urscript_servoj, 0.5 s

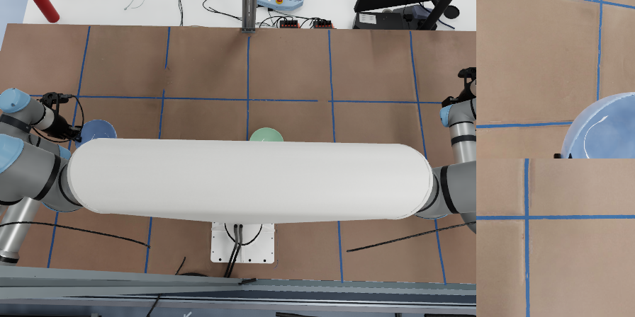R joints 91 -93 92 -88 131 1, 469 -857 187, 0 -9 -100, -3 -100 9, 88. L joints -81 -58 -137 -91 -148 -18, 268 610 327, 0 -21 -98, 0 -98 21, 7. Camera -232 15 1626, 32 1 -95, 2 -100 0
servoj([1.5923, -1.6318, 1.6053, -1.5302, 2.2885, 0.0188]) # right
rq_move(0) # right
servoj([-1.4111, -1.0152, -2.3937, -1.5893, -2.5833, -0.3205]) # left
rq_move(234) # left

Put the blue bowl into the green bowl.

servoj([-1.3790, -1.0783, -2.4822, -1.4884, -2.5733, -0.3784]) # left
rq_move(255) # left
